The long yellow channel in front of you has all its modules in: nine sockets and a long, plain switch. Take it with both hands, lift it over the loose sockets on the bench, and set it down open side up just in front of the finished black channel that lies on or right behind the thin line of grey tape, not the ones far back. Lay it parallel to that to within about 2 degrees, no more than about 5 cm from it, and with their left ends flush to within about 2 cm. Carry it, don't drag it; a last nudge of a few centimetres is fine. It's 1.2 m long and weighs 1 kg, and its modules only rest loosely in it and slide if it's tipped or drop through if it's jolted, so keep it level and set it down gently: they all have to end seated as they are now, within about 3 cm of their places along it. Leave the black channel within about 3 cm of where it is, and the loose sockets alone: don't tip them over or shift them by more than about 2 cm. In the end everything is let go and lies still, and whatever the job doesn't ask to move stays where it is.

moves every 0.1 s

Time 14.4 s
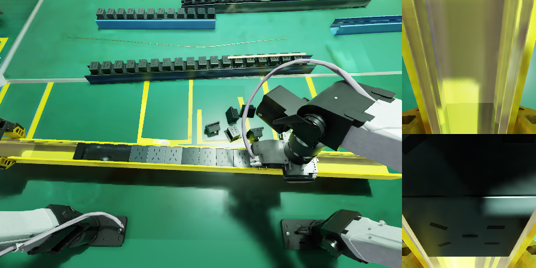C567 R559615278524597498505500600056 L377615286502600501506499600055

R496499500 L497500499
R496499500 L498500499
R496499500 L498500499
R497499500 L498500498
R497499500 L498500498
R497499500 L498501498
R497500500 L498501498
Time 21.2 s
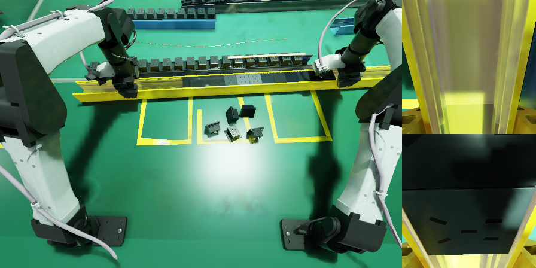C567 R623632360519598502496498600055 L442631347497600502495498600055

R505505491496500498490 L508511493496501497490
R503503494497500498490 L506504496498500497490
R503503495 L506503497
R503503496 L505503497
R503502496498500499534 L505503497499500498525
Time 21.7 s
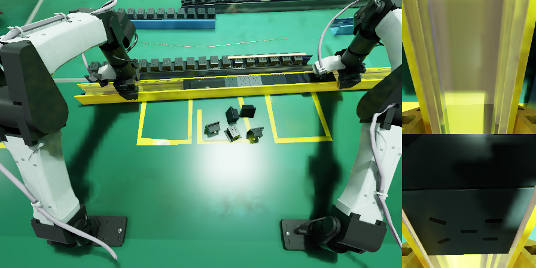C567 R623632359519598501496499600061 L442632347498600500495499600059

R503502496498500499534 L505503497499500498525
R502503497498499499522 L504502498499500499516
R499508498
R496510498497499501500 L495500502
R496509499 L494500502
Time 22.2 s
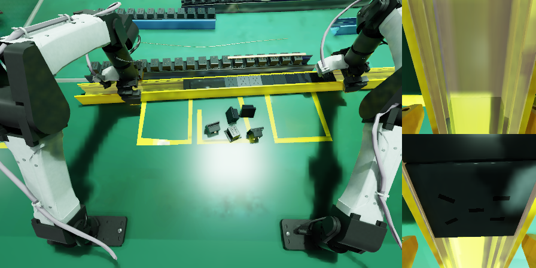C567 R625631358521598501497500600088 L445632345500600499497501600079

R497501500499499501500 L495492502
R497494501501499501500 L497485501502499501500
R498481502 L497472504504499501500
R499468504504499501500 L497460505506499501500
R501457503508499500500 L498446501508499500500
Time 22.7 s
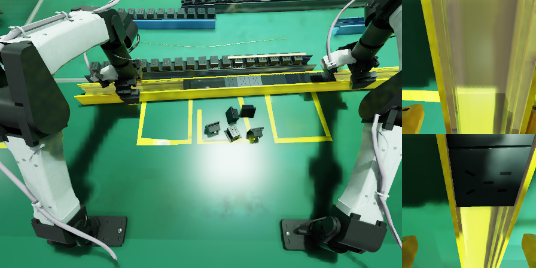C567 R625622356521598501497500600088 L445629344500600497497503600079

R500464497507499501500 L499436495510499500500
R500466475502499502500 L500432480509499500500
R502455464503499502500 L501433467508499501500
R503458468505499501500 L502452468506499501500
R502470481505498501500 L502472475503499501500
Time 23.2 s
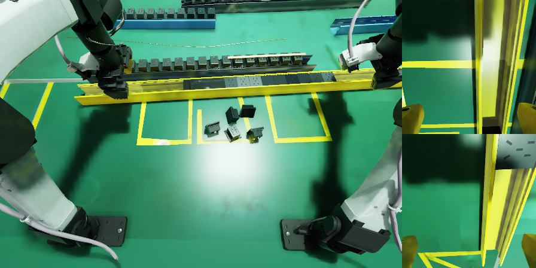C567 R626607344522597502498498600088 L446608335502600505497495600079

R499488490503498502500 L499487483
R497500493501498503500 L497491485
R498500495501498503500 L498488487
R498494496502498502500 L499485489502499502500
R499490497504498502500 L500485489503499502500
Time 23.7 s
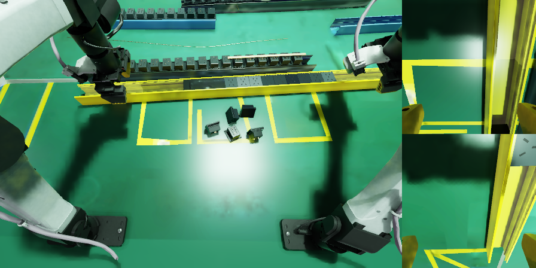C567 R626606340522598501497500600088 L446607331501600503497497600079

R498490496504499502500 L499486489503499502500
R499492498503499502500 L498487490502499502500
R498494500503499502500 L498488494502499502500
R498496502503499502500 L498490495502499502500
R498497502503499502500 L498491497503499502500
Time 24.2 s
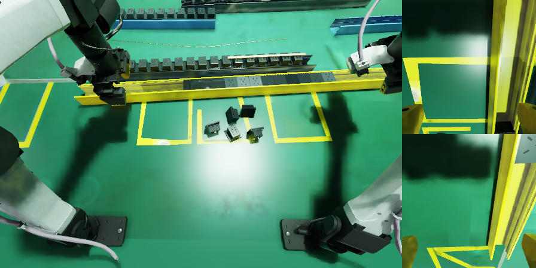C567 R626605338522598501497499600088 L446606328501600503497497600079

R498496503503499502500 L497491497503499502500
R498496504503499502500 L497491497502499502500
R498496504503499502500 L497490497502499502500
R499496504503499501500 L498492499503499501500
R499496503 L498494500
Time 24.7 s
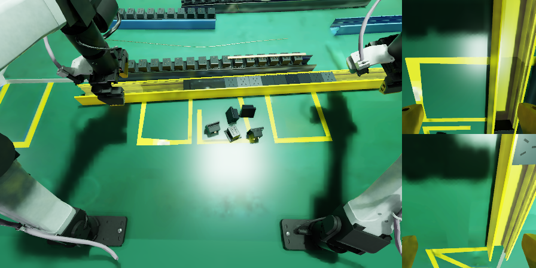C567 R626604339520598503496497600088 L446604328500600505496495600079

R499497502 L499497500
hold
L500503500
L500502500
L500502499
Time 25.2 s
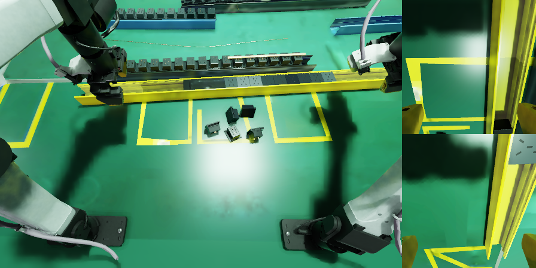C567 R626603339520598504496496600088 L445603327500600505496495600079

hold
hold
hold
hold
hold
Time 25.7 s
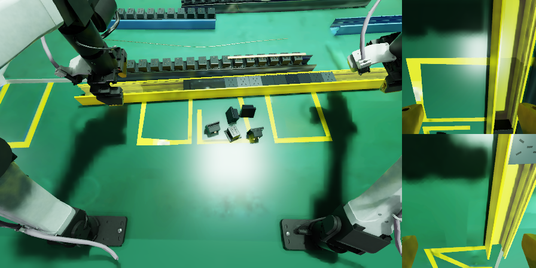C567 R626603339520598504496496600088 L445603327500600505496495600079

hold
hold
hold
hold
hold
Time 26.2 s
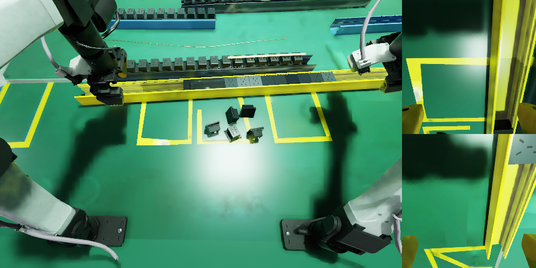C567 R626603339520598504496496600088 L445603327500600505496495600079

hold
hold
hold
hold
hold
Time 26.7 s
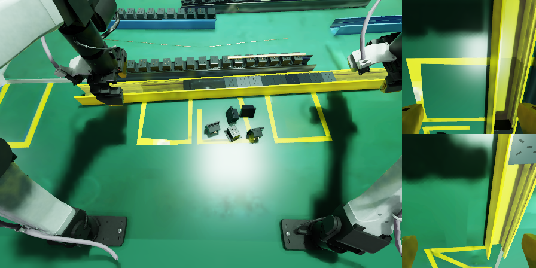C567 R626603339520598504496496600088 L445603327500600505496495600079

done
